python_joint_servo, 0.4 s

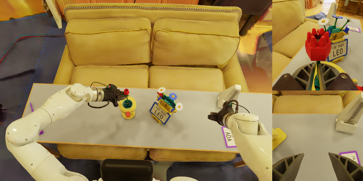R joints -67 37 56 -117 123 40 -6, 386 -434 469, 50 -1 -87, -2 -100 0, 44. L joints -15 -38 40 -87 -86 0 -38, 511 51 414, 25 -82 -52, -93 -35 11, 5. Camera 12 -34 1450, 46 2 -89, 4 -100 -1
right.servo_j([-1.171, 0.640, 0.969, -2.046, 2.145, 0.701, -0.108])
right.gripper.move(0.044)
left.servo_j([-0.261, -0.657, 0.699, -1.523, -1.505, -0.003, -0.656])
left.gripper.move(0.005)

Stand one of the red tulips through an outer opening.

left.servo_j([-0.232, -0.665, 0.707, -1.516, -1.497, -0.030, -0.644])
left.gripper.move(0.000)
